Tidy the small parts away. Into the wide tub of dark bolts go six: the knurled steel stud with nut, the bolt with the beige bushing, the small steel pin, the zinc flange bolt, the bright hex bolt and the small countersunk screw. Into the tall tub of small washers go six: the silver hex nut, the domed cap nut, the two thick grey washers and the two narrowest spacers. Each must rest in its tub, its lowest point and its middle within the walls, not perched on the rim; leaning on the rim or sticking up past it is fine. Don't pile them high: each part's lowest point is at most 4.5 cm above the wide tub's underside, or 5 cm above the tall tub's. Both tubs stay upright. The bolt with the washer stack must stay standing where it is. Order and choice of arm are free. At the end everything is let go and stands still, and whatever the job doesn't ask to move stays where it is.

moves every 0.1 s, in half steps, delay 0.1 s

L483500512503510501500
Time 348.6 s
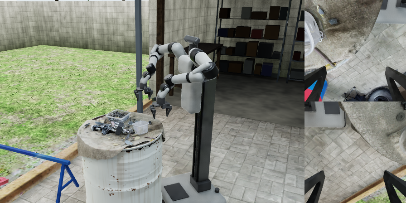C520 R483681741499600499406499465089e513594811 L513681656499600499594502535089e582594623

L470502520504518500500
L441498540507536501500
L421496554508548503500
L405494567510556502500e423516513
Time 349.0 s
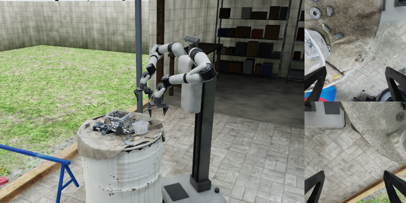C520 R483681741499600499406499465089e513594811 L506680662499600503598501518089e576596624

L405496572513558499500e416522519
L410496568510556498500
L418498566510552498500
L441504549507538497500
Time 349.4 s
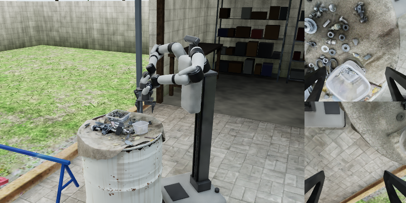C520 R483681741499600499406499465089e513594811 L486678675501599510597501478089e561600627

L462506533505526498500
L487508515503512497500
L497508499
L503508497
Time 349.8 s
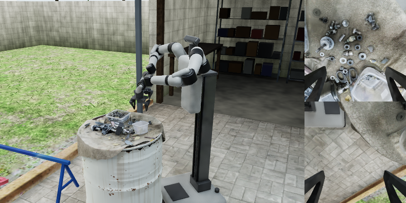C520 R483681741499600499406499465089e513594811 L479678682504599513593501462089e553604630

L502508495
L504508494
L503508492
L502506495
L501504497
hold
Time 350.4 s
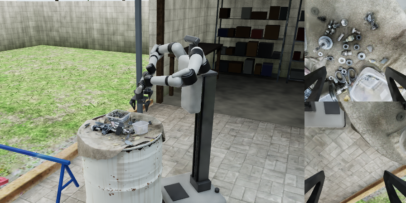C520 R483681741499600499406499465089e513594811 L479679681505599513593501463089e553604630

hold
L500486496496494502460
L498472492491488504460
L489468485486482504461
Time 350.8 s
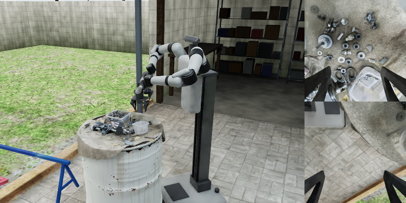C520 R483681741499600499406499465089e513594811 L479678680504599512594500466065e553604630

L480472485485482505482
L478514486480476505500
L477550488477470504500
L499580498475464503500
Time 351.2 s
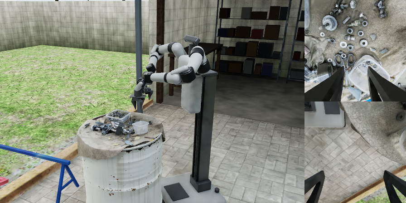C520 R483681741499600499406499465089e513594811 L475676676500600499598500482035e550602633

L516588506473462504500
L529580515477468502500
L529564515478470501500
L515544509486484502500
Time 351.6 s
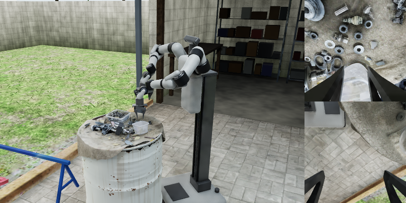C520 R483681741499600499406499465089e513594811 L480693675503598481600499509035e542610639

L502532505495496502500
L497514497
L498506495
hold
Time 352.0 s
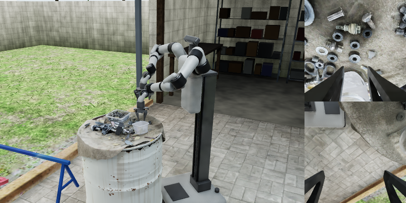C520 R483681741499600499406499465089e513594811 L481698677504597477599499513035e539614642

hold
hold
hold
hold
hold
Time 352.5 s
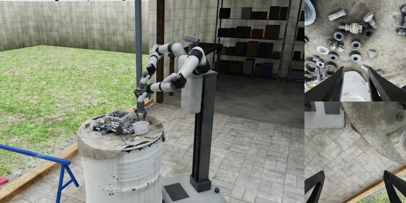C520 R483681741499600499406499465089e513594811 L480698677503597477599500514035e539614642

hold
hold
L501526493
L500550487
L507550490
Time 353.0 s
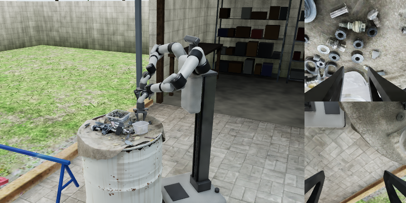C520 R483681741499600499406499465089e513594811 L480701674502597476599502514035e539615642

L505532502
L498516505
L496510502
L497508503
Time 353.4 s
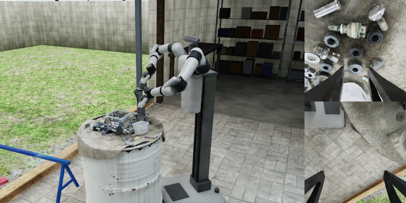C520 R483681741499600499406499465089e513594811 L481708673503597476599501515035e540619643

L497504503
L496502506503502501465
L496500506503502501465
L496498506502502499480
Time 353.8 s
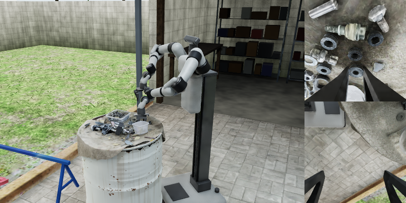C520 R483681741499600499406499465089e513594811 L481709673503597476599501515020e540620643

L497498508502502499481
L498500505502502499481
L498500505502500499481
hold
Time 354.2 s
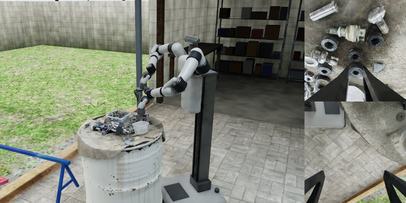C520 R483681741499600499406499465089e513594811 L481709673503597476599500514020e540620643

hold
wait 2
L502484499
L502468499
L498436505
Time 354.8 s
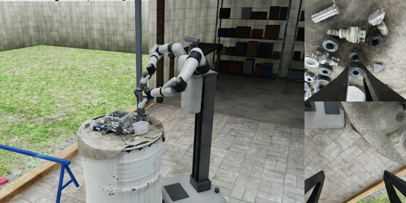C520 R483681741499600499406499465089e513594811 L481708674503597477599500514020e540619643

L496416506
L493418499503514503490
L494430487507528501490
L498446466509540500490
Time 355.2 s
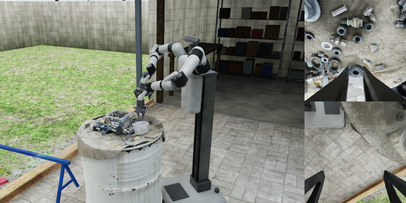C520 R483681741499600499406499465089e513594811 L480695676501598478600501509020e541611641

L496454453511546499490
L496468443513548499490
L493478437513548499490
L495496436512548497490
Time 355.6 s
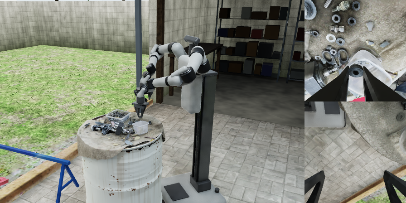C520 R483681741499600499406499465089e513594811 L479685668496599488595500469020e552602632

L493508433511546495490
L495526445511546495490
L499542459512548492490
L501560473508532494490
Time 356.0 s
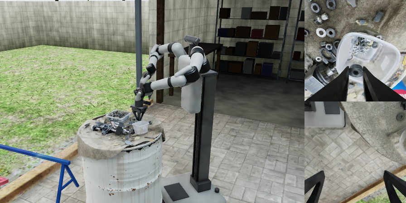C520 R483681741499600499406499465089e513594811 L477688655498600497578499438020e556601629

L497568488506514499490
L501556506504506500490
L499542507
L495518504
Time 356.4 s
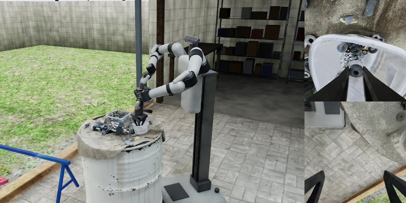C520 R483681741499600499406499465089e513594811 L478699652501600500572499430020e554608630

L495502502
L495498502
L495498502
L495498502
L496498502
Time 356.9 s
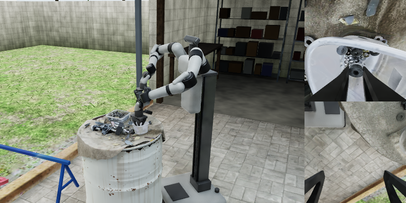C520 R483681741499600499406499465089e513594811 L478701652501600500572499430020e553609630

hold
hold
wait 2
L498498501500500500514
L498498501500500500511
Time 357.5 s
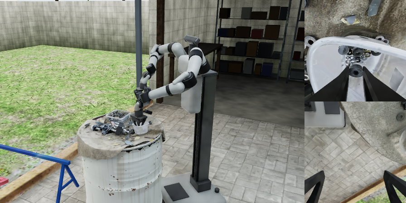C520 R483681741499600499406499465089e513594811 L477701652500600500572500430020e553609630

L499482503502506499509
L500466504503512497500
L499440516503520497500
L499426527502526495500
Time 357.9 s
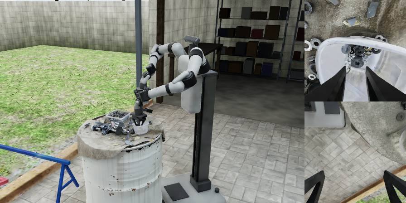C520 R483681741499600499406499465089e513594811 L477697654501600502567501426029e552608631

L498448558504532494500
L498474582503532492500
L502512616506538489500
L505532625505544487500
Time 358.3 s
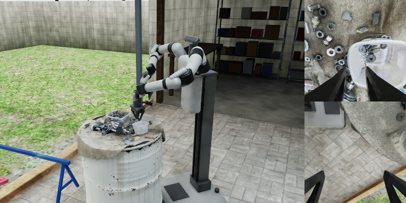C520 R483681741499600499406499465089e513594811 L476688662504600503553500415029e549604632

L505546627504546485500
L507550622502544486500
L504540606501538488500
L505532588500532491500
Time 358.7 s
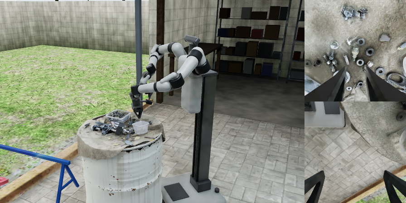C520 R483681741499600499406499465089e513594811 L476695690515599504522501402029e535614645

L505528548498518496500
L506528522499508498500
L506520499
L505510498
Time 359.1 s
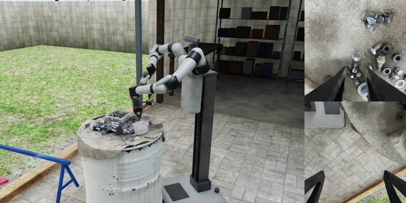C520 R483681741499600499406499465089e513594811 L476701699517598502511500401029e530619652

hold
hold
L505512502
L510526502
L512530501
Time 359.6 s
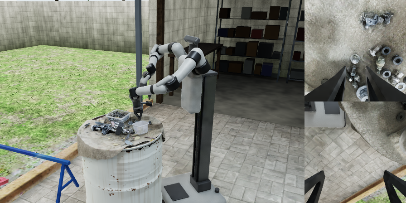C520 R483681741499600499406499465089e513594811 L477702699517598502511500401029e530620652

L510528502
L505520502
L503516503
L503510501
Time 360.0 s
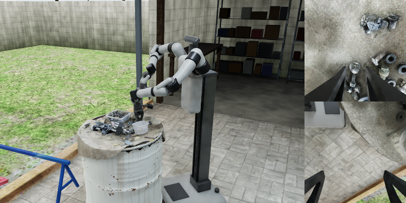C520 R483681741499600499406499465089e513594811 L478707699518598502510500401029e531623653

L503508501
L502506499499500498471
L502504499499500498471
L500502500500500500485
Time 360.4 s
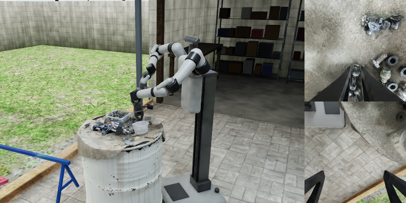C520 R483681741499600499406499465089e513594811 L478708699518598502510500401015e531624653

L501500502500500500487
L501500502500500500487
L502502499500500500487
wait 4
L500484500
L501468502
L499460483498496501490
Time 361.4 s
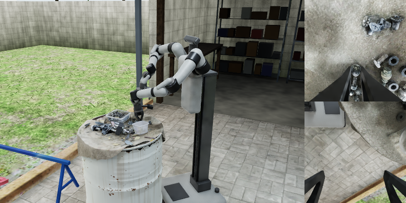C520 R483681741499600499406499465089e513594811 L479707700518598503510501401014e531623652

L495462460495492504490
L500456428494484505490
L504448408494480507490
L502432394494476511490
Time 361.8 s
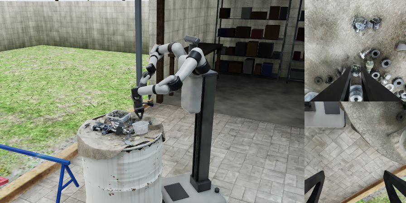C520 R483681741499600499406499465089e513594811 L479700695516599504515501401014e534618647

L503422391496472511490
L504434397495474509490
L503452402495476509490
L504496417498480510490
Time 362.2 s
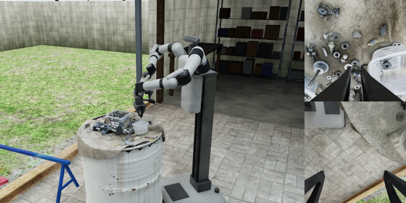C520 R483681741499600499406499465089e513594811 L480687672508600502533499406014e546606635

L501530425498480510490
L502562442496480506490
L506578460498480505490
L503562472498484505490
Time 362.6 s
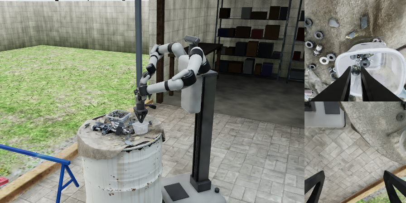C520 R483681741499600499406499465089e513594811 L480694659502600501545500411014e552606631

L503540483499490503490
L499516487498494501490
L498504492
L498500496
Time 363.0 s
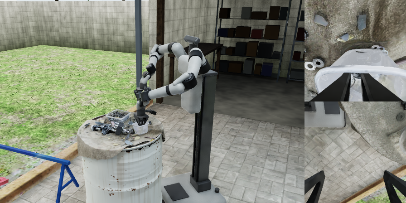C520 R483681741499600499406499465089e513594811 L481701657500600500550500413014e553610630

L498498496
L498498496
L498498496
hold
L498498496500498500514
L498498496500500500507
R500506485500490500460 L504482494500496500505
R497510469500478500460 L510466493500494500500
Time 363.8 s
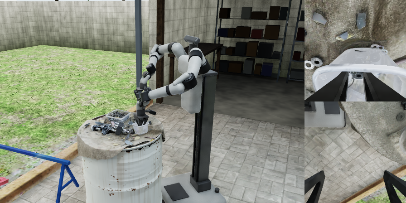C520 R482681741499600499407499464082e512595810 L481701656500600500551500414021e554609630

R499522445502462499460e466502460 L524434485498488501500
R498526428502452499474e459506448 L534412482497484499500
R492522416501446502489 L551404468497480499500
R491522414499444503500 L566410457498478501500
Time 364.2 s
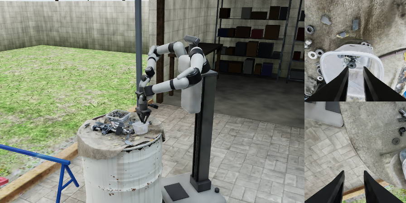C520 R481685730499600499420499440028e507597804 L486687654499600501559501419021e562600627

R501532420502444499500 L593440449497478499500
R499532421502444499500 L604466444497478499500
R500532419502444499500 L613490444500476500500
R499530417502446499500 L618506442500474500500
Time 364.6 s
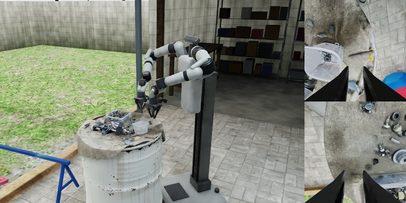C520 R479690713499600499450499414026e499602793 L504677645500600500570500429021e580587626

R496526414500446500500 L605508446500478500500
R492522411498446501500 L590506452498480501500
R494524419500450500500 L563502469498488501500
R496522425500452500500 L541502484500492500500
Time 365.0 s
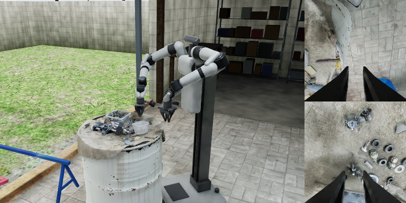C520 R477697698500600500486499401026e494609779 L525679634500600500581500441021e596580629

R500522452501472502500 L516498493
R502522475499490503500 L506500504
R501514493 L499498507
R496508500 L499498507
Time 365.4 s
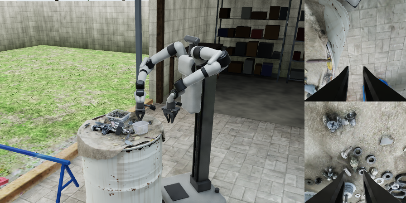C520 R477701690499600500503500400026e493614771 L528680632501600500583499444021e600578630

L499498507
L499498507
L500500504
hold
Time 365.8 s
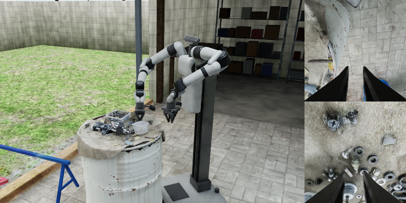C520 R477701690499600500503500400026e493614771 L528679633500600500582500443021e600578630

hold
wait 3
R503512501
R504526500
R504530500
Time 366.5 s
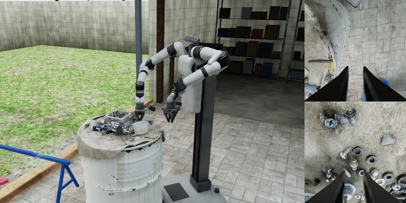C520 R476703689498600499504499400026e493615770 L528680633500600500582500443021e600578630

R505530502
R505522502
R506516504
R506510504
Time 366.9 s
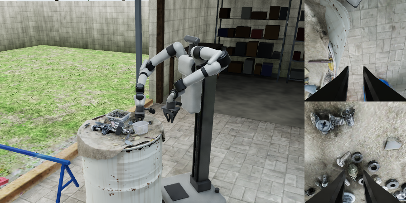C520 R476707689498600499503499400026e493618769 L528680633500600500582500443021e600578630

R503508503
R503506503502500499473
R503504503502500499473
R503504503502498499487
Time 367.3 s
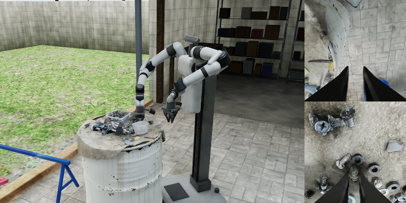C520 R476708689498600499503499400013e493618769 L528680633500600500582500443021e600578630

R504504505502500499488
R503504503502500499488
R503504503
R504504505
R503502503
R503502503
R503502503
R502502504
R503502501
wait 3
R501484502
R501468502
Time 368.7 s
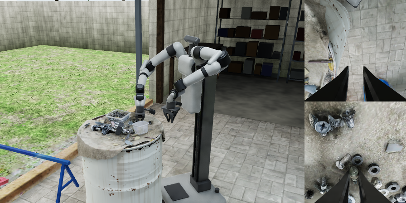C520 R477708689498600499504499400013e493618769 L528680633500600500582500443021e600578630

R492432502
R470402503497500503490
R437390516495498504490
R412388525495498504490
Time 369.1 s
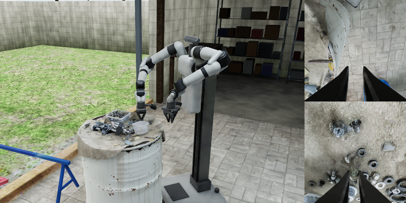C520 R478698691502600501507501400013e493612771 L528680633500600500582500443021e600578630

R387408541498500505490
R375428548498500505490
R379448549497500503490
R393462545
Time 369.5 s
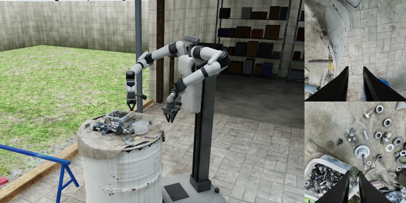C520 R459684699501600501510501401013e492604774 L528680633500600500582500443021e600578630

R415498530497500503490
R433530517497496503490
R468562497494494501490
R482570489494498501490
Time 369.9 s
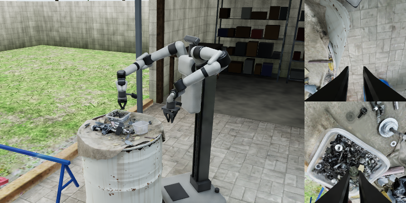C520 R443688709500600503511503401013e491607772 L528680633500600500582500443021e600578630

R493550484494498501490
R492526482492500502490
R488498483493500503490
R483484486493502503490
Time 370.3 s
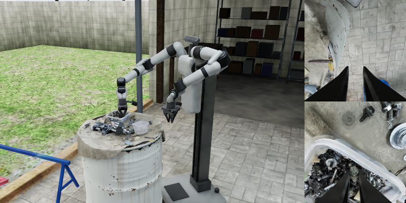C520 R444701709501600503514503401013e491615768 L528680633500600500582500443021e600578630

R483482488495502502490
R483480488495502502490
R483480488495502502490
R484480490495502502490
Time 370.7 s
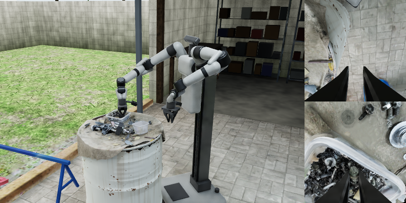C520 R444701708501600502513502401013e491615768 L528680633500600500582500443021e600578630

R490488493
R493492494
R494494496
R497496497
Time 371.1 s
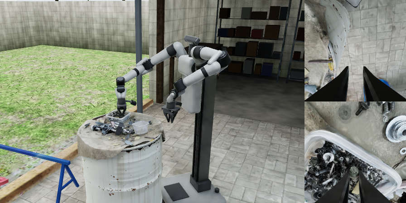C520 R443699707500600500513500401013e491615767 L528680633500600500582500443021e600578630

hold
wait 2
R500498500500500500514
R500498500500500500507
R507486497501496502505
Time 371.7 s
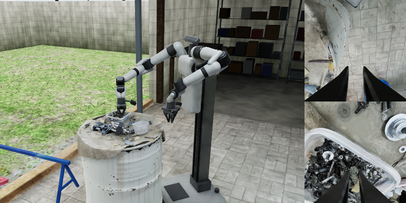C520 R442699707500600500513500401014e491615767 L528680633500600500582500443021e600578630

R515472495501492502500
R536454488501484502500
R549448493503480501500
R572460485503476501500
